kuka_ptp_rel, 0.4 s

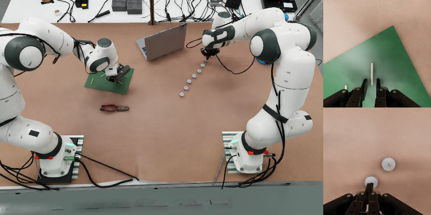R joints 11 34 3 -109 -1 143 14, 613 -388 39, 0 0 -100, -1 -100 0, 3. L joints -14 27 -16 -128 21 154 83, 454 234 15, 0 0 -100, -75 67 0, 22. Camera -222 -25 1076, 40 -3 -91, -3 -100 2

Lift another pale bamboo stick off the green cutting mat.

R: PTP_REL {A1 -0.05, A2 -0.02, A3 0.01, A4 0.13, A5 0.01, A6 -0.22, A7 -0.05}
R: GRIP(31.9)
L: PTP_REL {A1 0.00, A2 0.03, A3 0.00, A4 0.07, A5 0.00, A6 -0.01, A7 0.00}
L: GRIP(0.0)
